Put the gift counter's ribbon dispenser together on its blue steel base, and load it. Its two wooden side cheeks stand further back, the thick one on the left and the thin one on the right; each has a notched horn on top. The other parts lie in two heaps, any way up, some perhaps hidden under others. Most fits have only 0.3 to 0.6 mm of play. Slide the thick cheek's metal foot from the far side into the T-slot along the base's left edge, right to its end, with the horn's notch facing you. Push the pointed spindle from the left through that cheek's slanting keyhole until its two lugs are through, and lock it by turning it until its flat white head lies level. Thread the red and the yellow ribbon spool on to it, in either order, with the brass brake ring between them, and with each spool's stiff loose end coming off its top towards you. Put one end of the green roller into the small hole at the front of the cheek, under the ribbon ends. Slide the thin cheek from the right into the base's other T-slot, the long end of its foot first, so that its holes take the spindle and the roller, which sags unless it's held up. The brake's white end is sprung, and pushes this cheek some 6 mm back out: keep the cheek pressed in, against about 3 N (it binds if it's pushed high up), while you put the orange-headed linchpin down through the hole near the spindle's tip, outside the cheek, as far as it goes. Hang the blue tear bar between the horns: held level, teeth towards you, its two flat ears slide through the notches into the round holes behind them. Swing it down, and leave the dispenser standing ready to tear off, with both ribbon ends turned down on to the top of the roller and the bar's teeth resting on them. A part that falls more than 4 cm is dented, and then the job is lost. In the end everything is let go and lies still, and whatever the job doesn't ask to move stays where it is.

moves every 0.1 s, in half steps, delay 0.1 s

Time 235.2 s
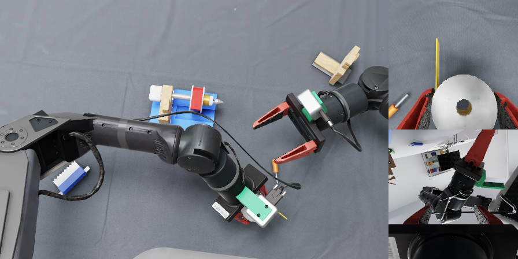C576 R532688289410494457543477413072 L532717261548578461430508429054

L496478527504510481490
L493488523503504490490
L495488523503502490490
L497480521504506481490
L493478525503506479490
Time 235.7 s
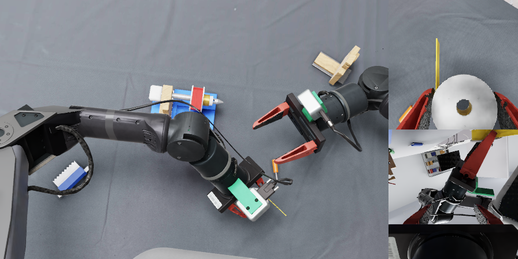C576 R532688289410494457543477413072 L532712264555572458426519435054

L493488523502502488490
L495488523504502487490
L497480523506504483490
L494478527506504481490
L493486523504502485490
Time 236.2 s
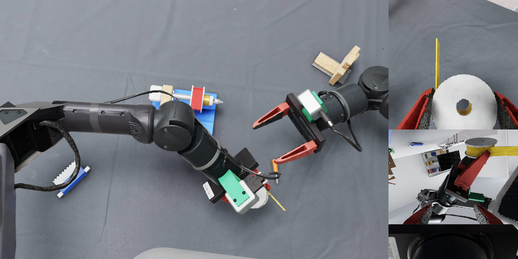C576 R532688289410494457543477413072 L531707268563565457426532441054

L493488523504498485490
L495482523506500481490
L493478525508500481490
L495486521504500487490
L494484519506500487490
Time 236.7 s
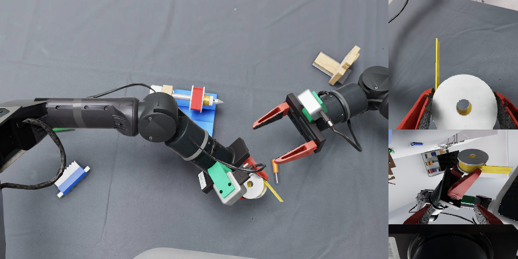C576 R532688289410494457543477413072 L529703272571557458430545444054

L496480519508498481490
L493476523509498479490
L494486513504498487490
L494486513504498487490
L496480515510498483490
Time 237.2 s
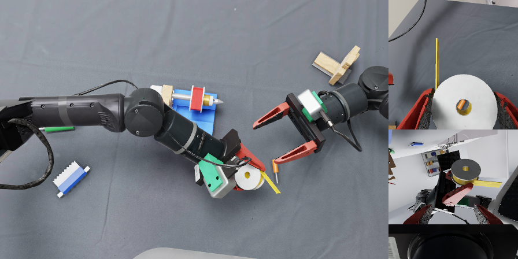C576 R532688289410494457543477413072 L528698276578549460437557447054

L494482517510496483490
L494488513506496487490
L495490511505496489490
L495488511507498489490
L495488511507498489490
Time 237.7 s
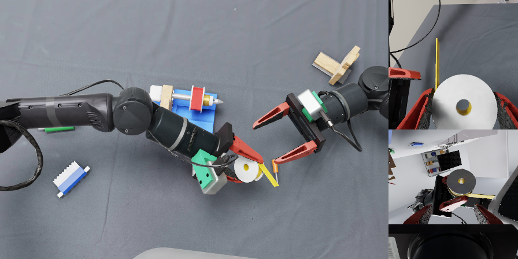C576 R532688289410494457543477413072 L528694279584542465446568451054

L497490510505496489490
L497492510505496491490
L497494506505498491490
L499496504503498494490
L499496504501498496490
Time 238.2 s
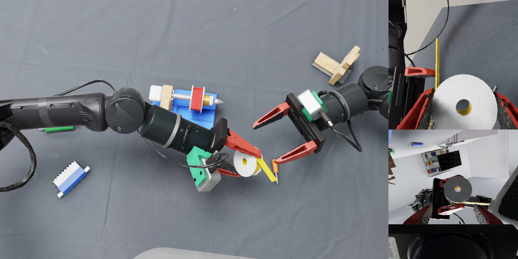C576 R532688289410494457543477413072 L527691281587536468452575454054

L499496504503498494490
L499496506505498493490
L499498506503496496490
L499496504
L498498502501498496490
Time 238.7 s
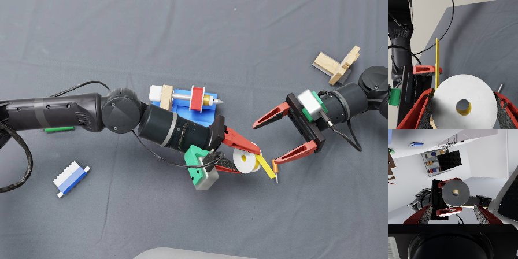C576 R532688289410494457543477413072 L526689283589534470456578456054

L501498504503498496490
L501498504
L498498502504498497490
L499498504503498496490
L499498504
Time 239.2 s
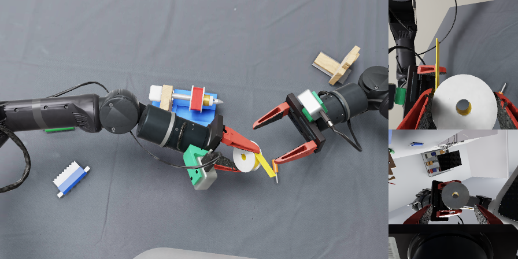C576 R532688289410494457543477413072 L526688283590532471458580457054

L499500504501498496490
L499500506
L499500506502498498490
L501500506504498497490
L499500506
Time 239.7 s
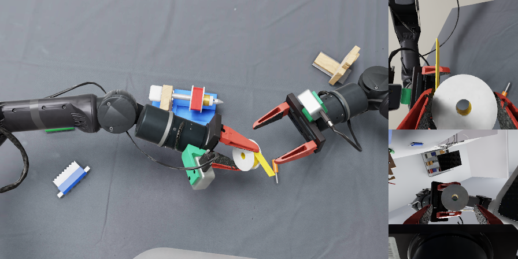C576 R532688289410494457543477413072 L526687284591530472460582459054

L499500504
hold
hold
hold
R494498497
R485498492500502502500
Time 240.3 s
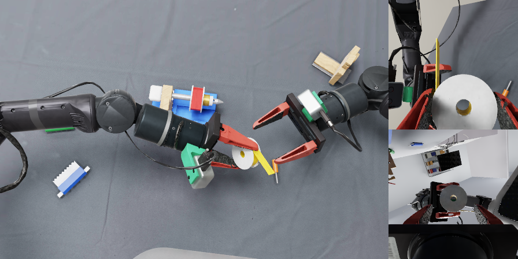C576 R532688289410494457543477413072 L526687284591530473461582459054

R483498490
R484498488
R489498491
R489500493
R487500494
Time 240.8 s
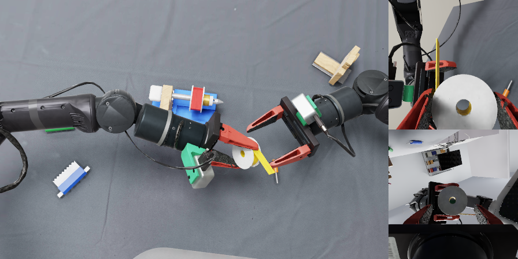C576 R529687287410494458543478412072 L526687284592530473461582459054

R487500492
R489500493
R489502493
R489502495
R489502493
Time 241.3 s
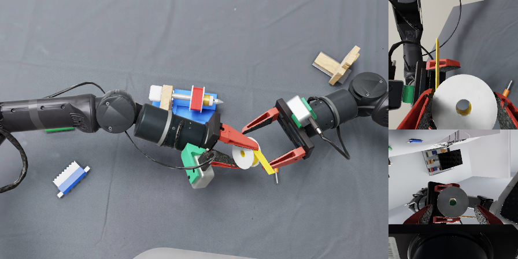C576 R527687286410493458542479412072 L526687284592530473461582459054

R493502495
R493502495
R491502495
R491502495
R491502495
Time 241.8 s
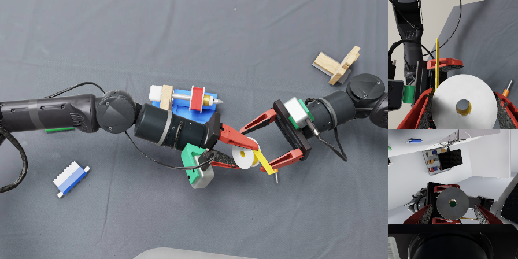C576 R526687286409493458542479412072 L526687284592530473461582459054

R491502495
R491502495
R491500495
R491500495
R491502495
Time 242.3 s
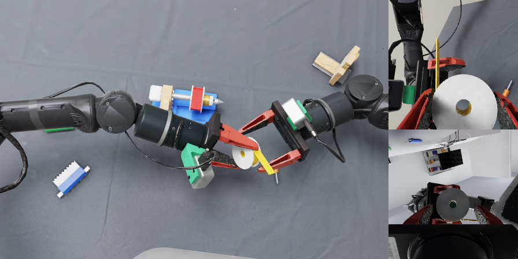C576 R525687285409494458542478412072 L526687284592530473461582459054

R491502495
R491502495
R491502495
R491502495
R493502495
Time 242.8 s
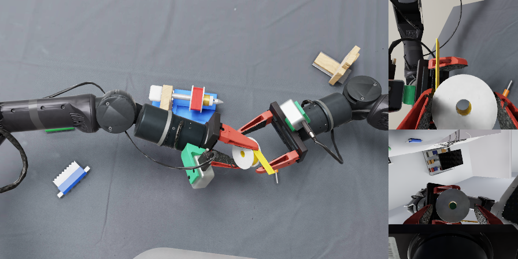C576 R524687285409494458542478412072 L526687284592530473461582459054

R496502497
R496502497
R496502497
R496500497498500500460
R496500499500500502460
R498500500500500502460
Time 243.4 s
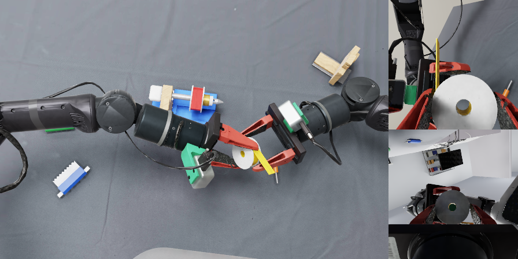C576 R523687285409494459542478412056 L526687284592530473461582459054

R500498498500500500460
R499498496500500500460
R500498500500500500460
hold
hold
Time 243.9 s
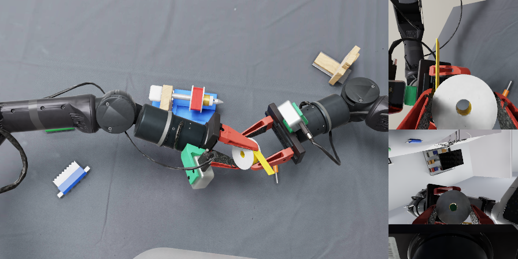C576 R523687284409494459542478412054 L526687284592530473461582459054

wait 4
L500500500500498498522
L500500500500498498522
L500500502500500500518
hold
hold
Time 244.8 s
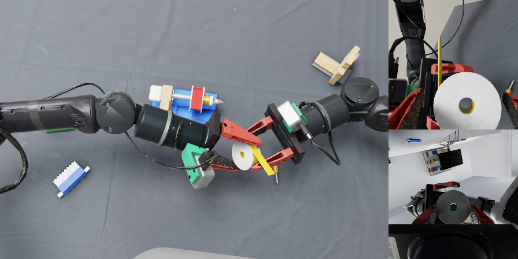C576 R523687284409493458542478412054 L526687284592529474462583459074

hold
hold
L490498503
L478494505
L471492510
L468490514
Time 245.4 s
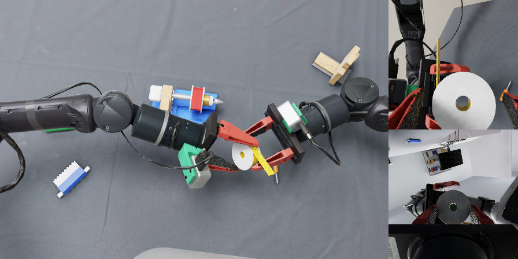C576 R523687284409493458542478412054 L524686284592529473462583459074

L467488512
L471488512
R499508508497502496490 L476492519504502503500
R500516518495504491490 L481496525509506505500
R499520524494504489490 L484498532511506507500
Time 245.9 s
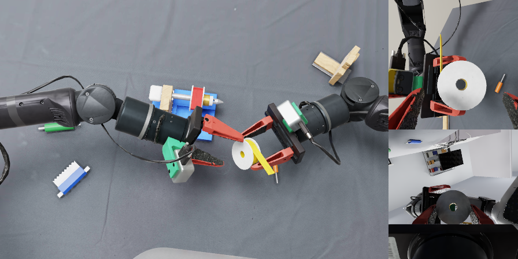C576 R523688285409495459541476412054 L518685287591531472460583461074

R497518525494504489490 L487498536511506509500
R495514523495504491490 L488498534511506509500
R494510519495504493490 L488496532509506507500
R496510519497504492490 L488496530507504505500
R496510517497502492490 L488496532507502505500
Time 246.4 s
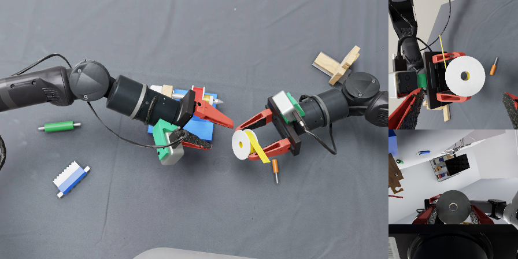C576 R523692290407500463535468412054 L513685294587539470453582469074

R496510517497502492490 L486498532507504505500
R494510515497502492490 L486498530507504505500
R496510515497504492490 L488496530505502507500
R496508517497504494490 L488496530507502507500
R498508514497502494490 L490496530507504505500
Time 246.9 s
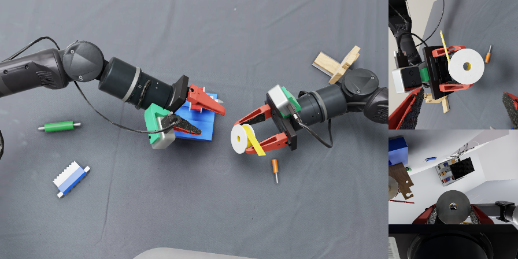C576 R523696293406505465530463412054 L509685300584544469448581474074

R496508515497502494490 L490498530505502505500
R496508515497504494490 L490498530503502506500
R496508515495504493490 L488496528505502505500
R498510516495504493490 L488496530505502505500
R496510517497502492490 L488496530505502505500
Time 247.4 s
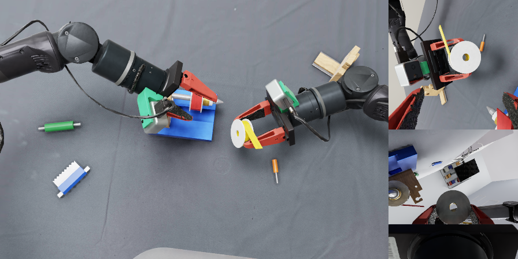C576 R523698297406509468525457413054 L505685307581550469443579478074

R496510517497502492490 L488496530503502506500
R494508517497504494490 L488496530503502506500
R496506515497504494490 L490496528
R496508515497504494490 L492498527503502504500
R496508515497504494490 L490500528501502506500
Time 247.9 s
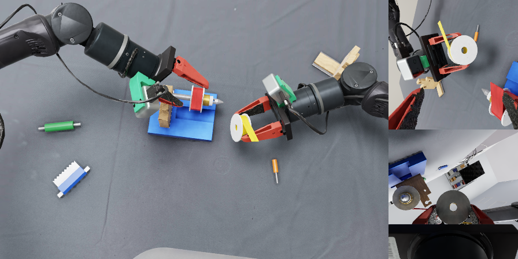C576 R523701300405514471520453414054 L501685313578554468439577480074

R496510517495504493490 L490500530501500506500
R496510517495504493490 L490500528503500506500
R496508517497504494490 L490500528503502506500
R496508517497504494490 L490500528501502506500
R496510517497504492490 L490500530501500506500
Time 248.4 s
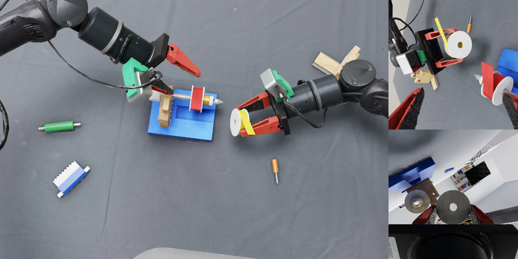C576 R523704303405518473514448415054 L498686319575558468435574481074

R496506515497502494490 L493500523
R494506515497502494490 L498510516498500502500
R494508515495504495490 L501522508494498503500
R496510515495504495490 L503528504492498503500
R496510515497504494490 L502530500492500503500
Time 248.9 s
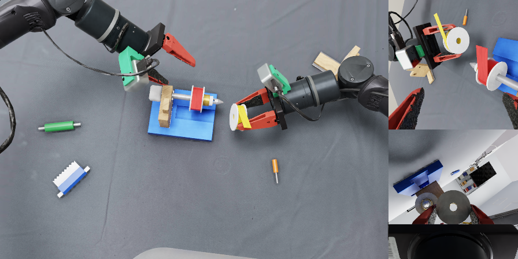C576 R522707307405522476508445417054 L495688324573560468433571480074

R496508515497504494490 L502528502494498503500
R496506513497504494490 L504526501494498503500
R496506513497504494490 L502524500494498503500
R496504513 L500522500
R495504511497502496490 L500520500494500501500
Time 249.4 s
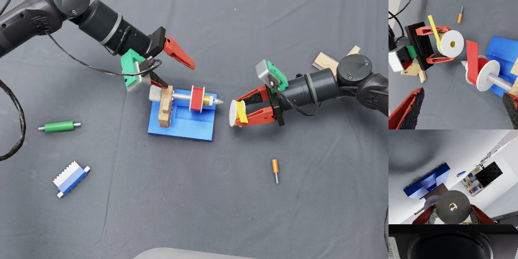C576 R522710310406526479502442419054 L495694324573560466432569476074

R497502506 L502514500
R497502506500502498490 L506508499
R497504510497502496490 L506502497
R497504510497504496490
R495502511497502496490
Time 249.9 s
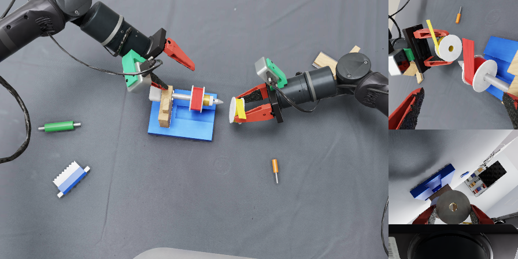C576 R522712311406528480499440420054 L495696325573559465432568474074

R497502508
R495502509500502498490
R495502507500502498490
R497502506498502498490
R497502506498502498490
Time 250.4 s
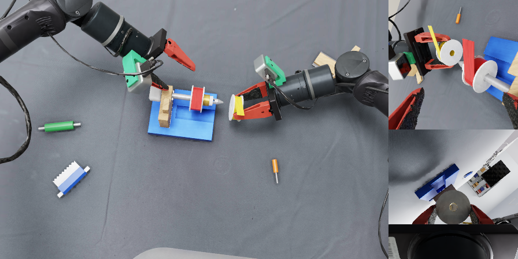C576 R522713313406530482496439421054 L495696324573559465432568474074

R497502506
R497502504500502498490
R497502504
R499502504498500498490
R499502504498500498490
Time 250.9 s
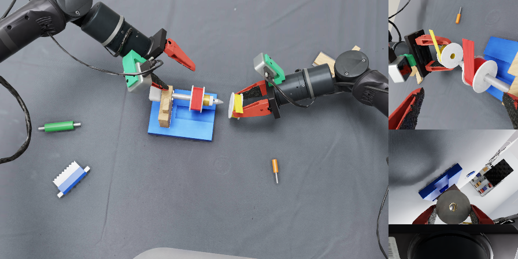C576 R522714314406531483494438422054 L495696324573559465432568474074

R497502504498502498490
R497500504
R497502504500502498490
R497502504
R497502504500500498490
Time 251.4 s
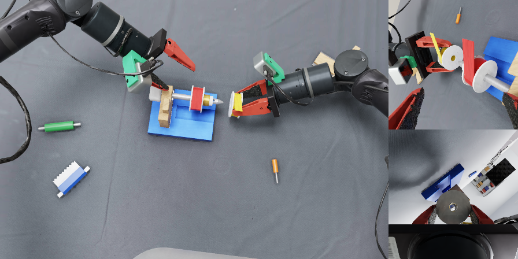C576 R522715315407532484492437423054 L495696324573559465432568474074

R496500503
R496498501
R498498500
hold
R498496500
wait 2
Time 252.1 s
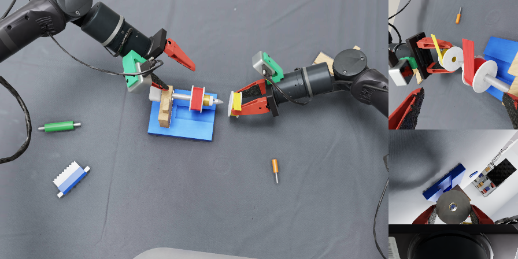C576 R522715316407533484491437423054 L495696324573559465432568474074

hold
hold
R488498502
R480496503500500498490
R478494501
R476494501
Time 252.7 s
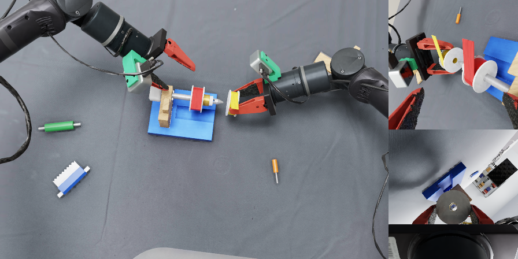C576 R520714316407533484490436423054 L495696324573559465432568474074

R478498503
R478500505
R482500504
R484500504
R484500504
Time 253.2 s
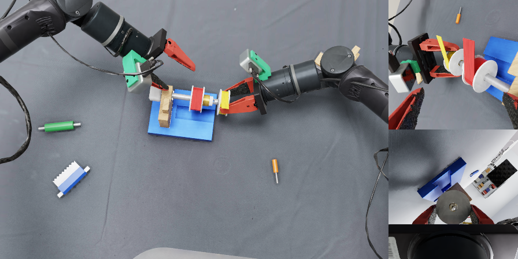C576 R516714316407534483491437423054 L495696324573559465432568474074

R482498502
R484498502
R486498502
R486498502
R490498503
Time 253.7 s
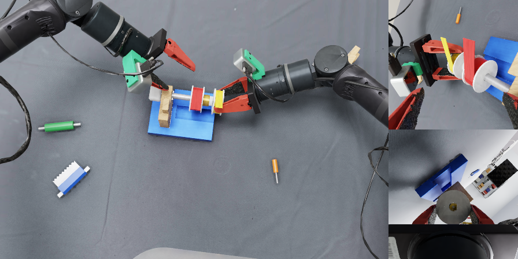C576 R513714317407534483491437423054 L495696324573559465432568474074

R490498503
R490498501
R488498502
R490498501
R490498501
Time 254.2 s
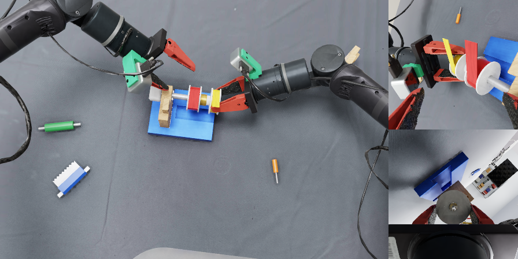C576 R511714317407534483491437423054 L495696324573559465432568474074

R492498501
R490498501
R490498501
R490498501
R490498503
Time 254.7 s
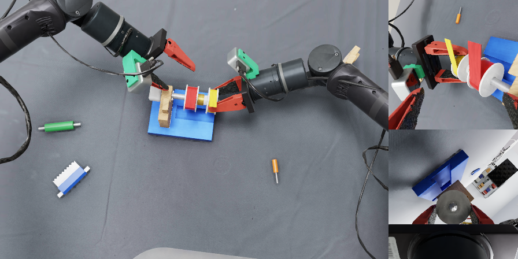C576 R510714317407534483491437423054 L495696324573559465432568474074

R490498501
R492498501
R492498501
R492498501
R492498501
